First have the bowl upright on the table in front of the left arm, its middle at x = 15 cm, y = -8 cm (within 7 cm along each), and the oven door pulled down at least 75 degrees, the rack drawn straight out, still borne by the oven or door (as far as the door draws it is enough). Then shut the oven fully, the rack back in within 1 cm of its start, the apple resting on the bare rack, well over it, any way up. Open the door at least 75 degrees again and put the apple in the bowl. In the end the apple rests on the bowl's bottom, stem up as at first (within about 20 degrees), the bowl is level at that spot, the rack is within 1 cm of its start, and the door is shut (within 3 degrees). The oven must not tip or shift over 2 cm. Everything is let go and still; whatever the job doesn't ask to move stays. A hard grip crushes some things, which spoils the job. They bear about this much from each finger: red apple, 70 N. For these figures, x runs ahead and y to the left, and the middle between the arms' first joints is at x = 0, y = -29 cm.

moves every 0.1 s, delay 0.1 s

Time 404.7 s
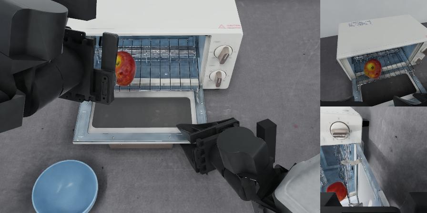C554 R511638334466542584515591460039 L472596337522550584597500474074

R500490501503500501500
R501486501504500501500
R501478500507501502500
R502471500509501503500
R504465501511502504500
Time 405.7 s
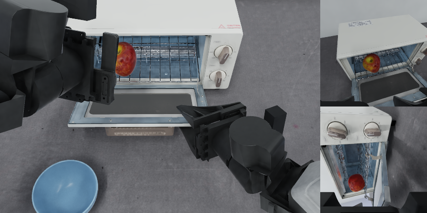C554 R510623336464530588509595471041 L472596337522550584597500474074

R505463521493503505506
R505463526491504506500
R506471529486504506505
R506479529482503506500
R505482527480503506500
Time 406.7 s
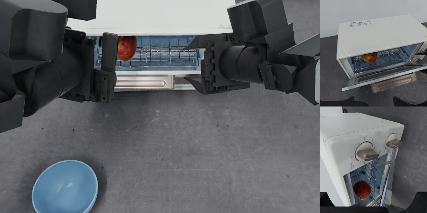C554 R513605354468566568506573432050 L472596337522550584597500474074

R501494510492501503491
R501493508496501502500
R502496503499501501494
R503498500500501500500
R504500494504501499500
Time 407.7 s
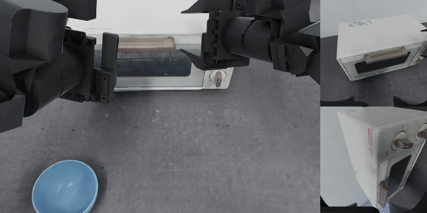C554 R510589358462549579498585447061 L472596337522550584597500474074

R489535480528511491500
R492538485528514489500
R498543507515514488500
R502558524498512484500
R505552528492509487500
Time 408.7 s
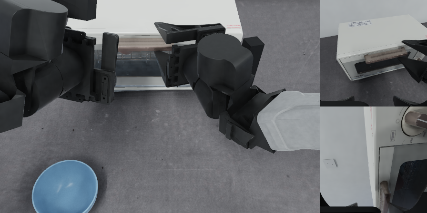C554 R499595361472515595498599484060 L472596337522550584597500474074

R502523509496502496500
R502523509496502496500
R502523509496502496500
R502523509496502496500
R503523509496502496500
R503523509496502496500
R504522503496502496500
R506521496496502496500
R507520491496502496500
R508519485496501496500
R509520486496502496500
R508519488496502496500
R505519496496502496500
R503520503496501496500
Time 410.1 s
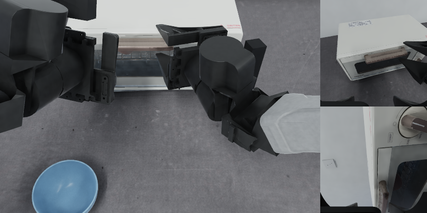C554 R500596360473515595498599484060 L472596337522550584597500474074

R502520509496501497500
R498520513497501497500
R500521511496501496500
R501521505496501496500
R501518501497500497500
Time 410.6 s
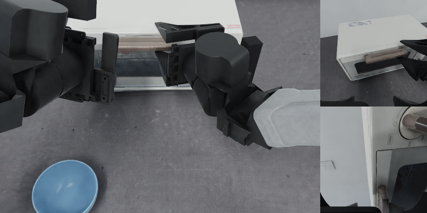C554 R500597363474516595499599483060 L472596337522550584597500474074

R501518501497500497500
R501519501497500497500
R501518501497500497500
R502515500497500497500
R502510499
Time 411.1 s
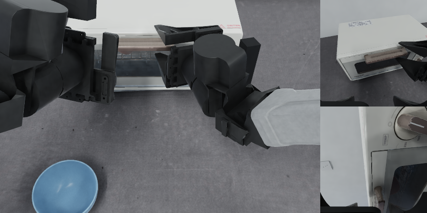C554 R499599364474517595500598482060 L472596337522550584597500474074

R502507499
R501507498
R501507499
R501507498
R501506499
R501505499
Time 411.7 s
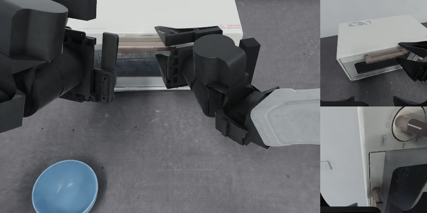C554 R500600364474518595501598481060 L472596337522550584597500474074

R501505499
R501504499
R501503499
hold
hold
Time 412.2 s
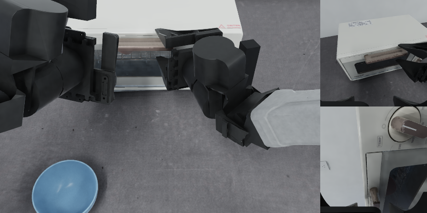C554 R500601363474519595501598480060 L472596337522550584597500474074

hold
hold
R500499500500500501460
R500499500501500501460
R500499500500500500460
R500499500500500500477
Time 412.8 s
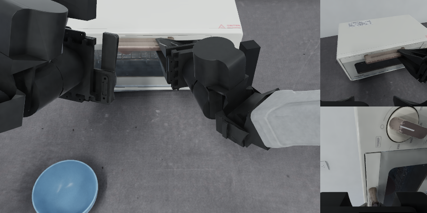C554 R500602363474520595502598480017 L472596337522550584597500474074

R500496501501501501488
R500496501501501501488
R500496501501500501488
R499498498
R499499496502500501490
R499501489503500501490
R499502481504500501490
R500505474504501500490
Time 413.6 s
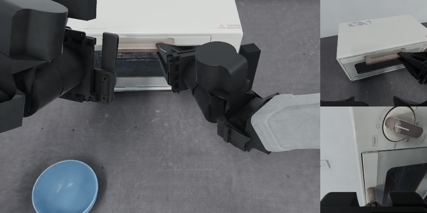C554 R500603361472517595500599483011 L472596337522550584597500474074

R500508469504502499490
R501512464504502498490
R500514462505501498490
R501518462505501498490
R501520465505502498490
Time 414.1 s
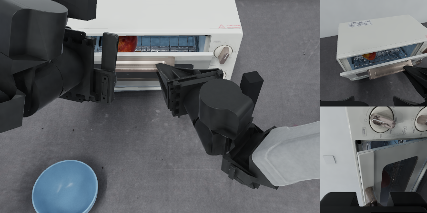C554 R500606350472509596500600490012 L472596337522550584597500474074

R501517473504503499490
R501515478503503499490
R501511483501502499490
R501510486
R501505491
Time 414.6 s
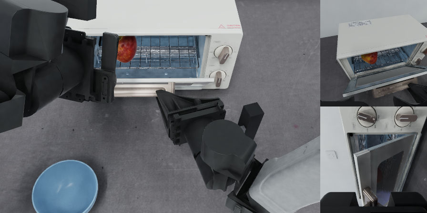C554 R500613341472505596501600495012 L472596337522550584597500474074

R501502494
R501500495501502500540
R501499496501502500540
R504494496500502500540
R506488499501502501532
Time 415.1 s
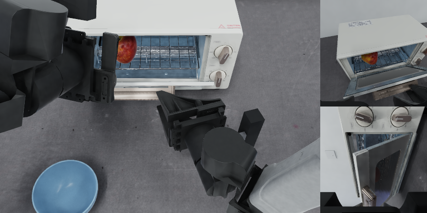C554 R500615339472506596502600495049 L472596337522550584597500474074

R514481500501501502514
R519472501502501503506
R527471499502495502500
R532473498502489501500
R526472506494489501500
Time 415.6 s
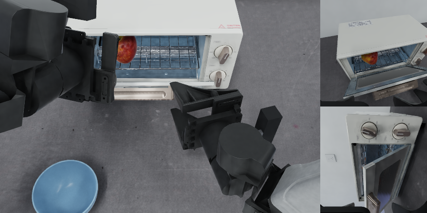C554 R509611339475508596504600493071 L472596337522550584597500474074

R513468514486490502500
R498462522481492508500
R488450530481494515500
R484467526480496516500
R484487519479497515500
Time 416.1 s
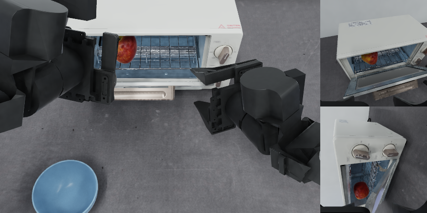C554 R517611346473541587513591462071 L472596337522550584597500474074

R484507513482497512500
R486516509485498510500
R487508502492499509484
R487499498497499508484
R489493489503499507484
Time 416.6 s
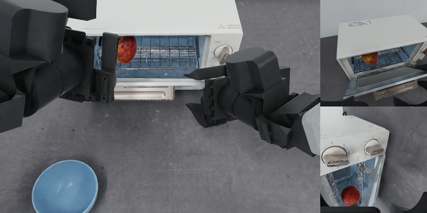C554 R514619349470557576508581442056 L472596337522550584597500474074

R491496480506499505493
R495505470509499503490
R499506469512501503500
R502509473514502502500
R504515476513503501500
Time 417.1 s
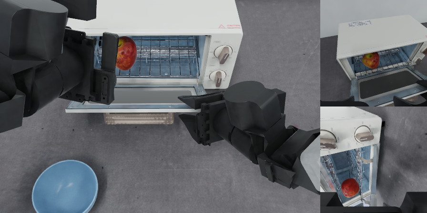C554 R511623337464545582505588454038 L472596337522550584597500474074

R505519485510502497500
R505526491506500491500
R504525497503500491500 L503506505
R502520500502500493500 L505511510500499498500
R501515503501500496500 L511528522501497496500
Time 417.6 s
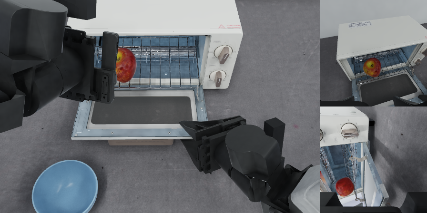C554 R512633332465541584511591460038 L473595338523548585597499474074

R500512505501501497500 L514548530499496496500
R499508508 L511558532496495498500
R497507511 L505557531495494499500
R497502510 L498540526497494499500
R496495509 L495528519497495499500
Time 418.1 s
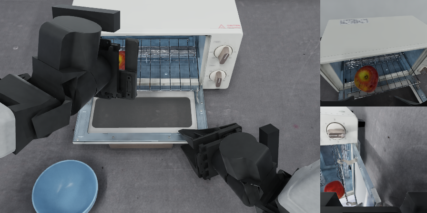C554 R512641332467544583515590459038 L480609350523544587597495477074

R495489510503500503500 L494518510498497500500
R495488510503500503500 L495512506498497500500
R495489509503500503500 L495510503
R494489509502500503500 L495509502
R495491507 L496509502
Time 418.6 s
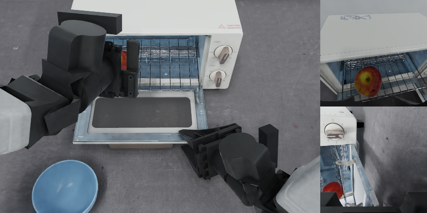C554 R512640333467543584515590460038 L480613353521544587598495479074

R496494504 L496509502
R498498501 L496508502
L497505501
L498503501
L499502500
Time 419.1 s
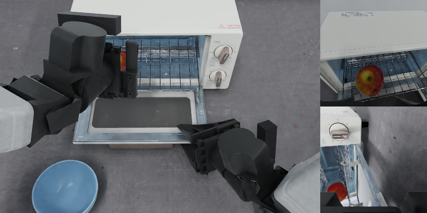C554 R511639334466541585514591461038 L479615354520546587598494480074

hold
hold
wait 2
L500503506
L500505512
L500510521500499500500
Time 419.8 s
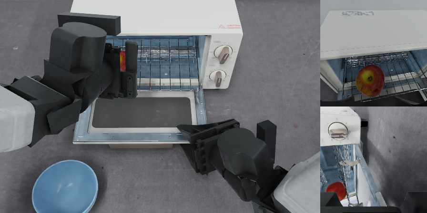C554 R511639334466542584514591460038 L478616355519546587598494481074

L502509528
L507505532502500499500
L510498534504500499500
L511492529504501498500
L509491525504501499500
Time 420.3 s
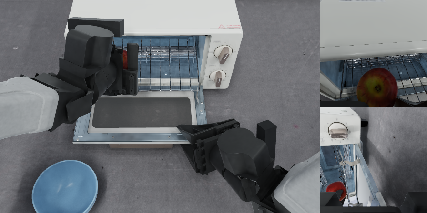C554 R511639334466542584514591460038 L478626364516549586599495485074

L507488517504501499500
L505487512504501499500
L504485509504502499500
L504485509504502499500
L504485509503502499500
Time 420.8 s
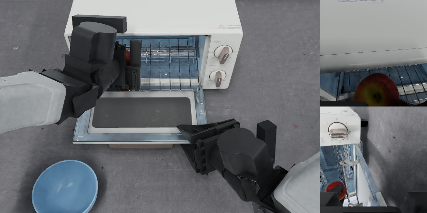C554 R511639334466542584514591460038 L478626367516548586599494485074

L505486508503501500500
L504488507503501500500
L503494503
hold
hold
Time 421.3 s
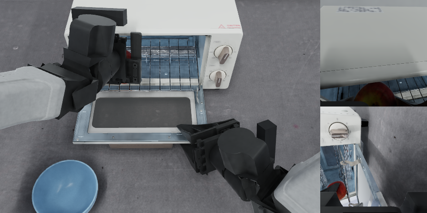C554 R511639334466542584514591461038 L479623370517545588599494484074

hold
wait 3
L500500499500500500482
L500500499500500500482
L500501499500500500490
L500501499500500500491
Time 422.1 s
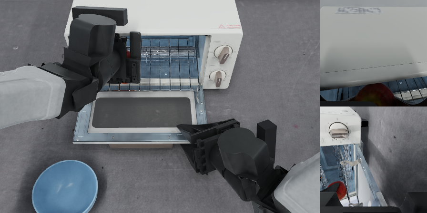C554 R511639334466542584514591461038 L479623370517545588599495484066

L499493498500500500491
L499485497
L496475484
L494465472
L487461451500503499490
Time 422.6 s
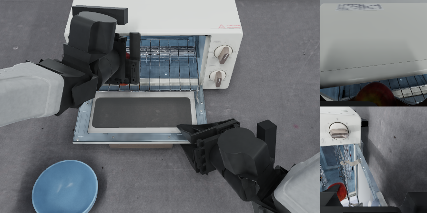C554 R511639334466542584514591461038 L478623367516550585599496484066

L483461436499506500490
L478473427495510502490
L476485426491515504490
L477495425487518505490
L478499425486520506490
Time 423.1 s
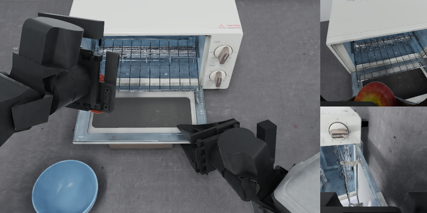C554 R511639334466542584514591461038 L469614339520562576597500475066

L479501428487520505490
L478503431489520504490
L481514443492516502490
L484524454495512501490
L489526469498507500490
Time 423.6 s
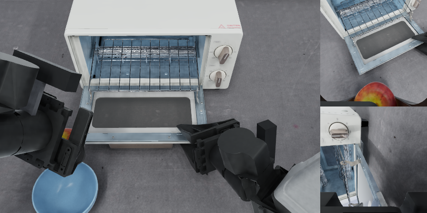C554 R511639334466542584514591461038 L460616311529578556589501454066

L492523478499504500490
L496513488
L498506494
L500502497
L501501498
